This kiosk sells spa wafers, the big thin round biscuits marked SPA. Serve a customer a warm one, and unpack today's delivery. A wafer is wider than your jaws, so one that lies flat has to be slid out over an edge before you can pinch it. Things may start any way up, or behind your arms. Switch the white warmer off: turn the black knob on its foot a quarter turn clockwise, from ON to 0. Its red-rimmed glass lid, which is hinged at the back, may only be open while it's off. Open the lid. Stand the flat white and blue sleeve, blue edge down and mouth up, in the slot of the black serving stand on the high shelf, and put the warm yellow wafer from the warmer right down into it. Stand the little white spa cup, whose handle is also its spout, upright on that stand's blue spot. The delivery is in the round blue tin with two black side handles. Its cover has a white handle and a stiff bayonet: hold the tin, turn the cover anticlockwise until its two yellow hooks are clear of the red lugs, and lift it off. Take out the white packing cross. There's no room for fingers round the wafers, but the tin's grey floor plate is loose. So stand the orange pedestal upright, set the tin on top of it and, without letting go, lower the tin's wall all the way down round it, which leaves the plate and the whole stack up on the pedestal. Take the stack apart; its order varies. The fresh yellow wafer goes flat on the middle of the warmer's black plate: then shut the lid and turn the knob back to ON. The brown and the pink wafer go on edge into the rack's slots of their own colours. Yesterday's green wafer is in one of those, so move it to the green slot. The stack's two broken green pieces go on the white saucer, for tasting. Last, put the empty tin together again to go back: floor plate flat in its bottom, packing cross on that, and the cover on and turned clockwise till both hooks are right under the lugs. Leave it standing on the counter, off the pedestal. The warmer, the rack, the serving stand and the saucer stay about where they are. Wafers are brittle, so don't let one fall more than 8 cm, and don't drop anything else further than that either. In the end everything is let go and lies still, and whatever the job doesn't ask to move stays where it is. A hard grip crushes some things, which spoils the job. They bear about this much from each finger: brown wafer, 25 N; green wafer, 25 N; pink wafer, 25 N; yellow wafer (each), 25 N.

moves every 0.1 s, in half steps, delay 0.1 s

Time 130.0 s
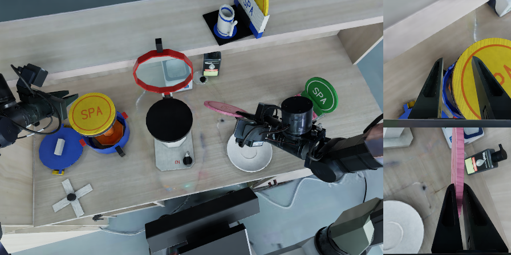C569 R528650321440554559525442578006 L414652337539558572591489460029

R563500521479522506500
R561500520479522506500
R560500522479522506500
R560502522481522506500
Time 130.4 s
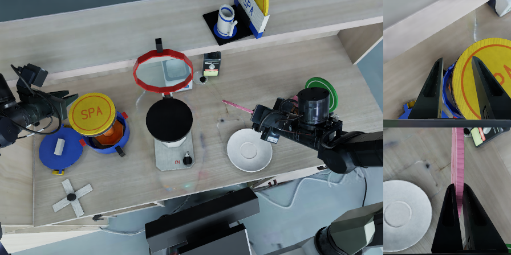C569 R539652323447563557538458582006 L414652337539558572591489460029

R562502523481522506500
R563504521481522506500
R562502523484522505500
R562504523486522504500
